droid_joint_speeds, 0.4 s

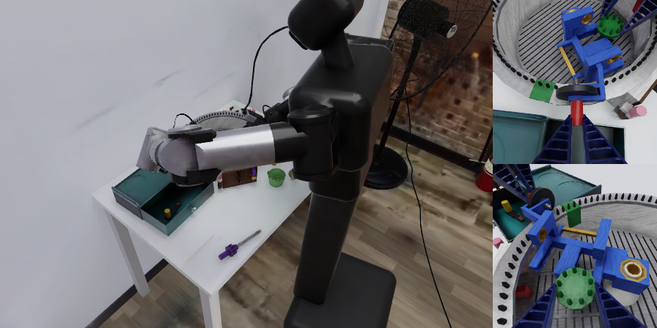R joints -9 -54 44 -121 -10 22 -59, 358 -84 104, 65 60 -47, 66 -75 -4, 44. L joints -81 56 -97 -71 -28 -44 4, 429 74 128, -2 -70 -71, -100 4 -1, 13. Camera -151 858 1044, 31 -65 -70, -90 -44 1

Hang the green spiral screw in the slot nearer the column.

[-0.07, 0.02, 0.02, 0.05, -0.03, 0.01, 0.00, 1.00, 0.00, 0.00, 0.00, 0.00, 0.00, 0.00, 0.00, 1.00]
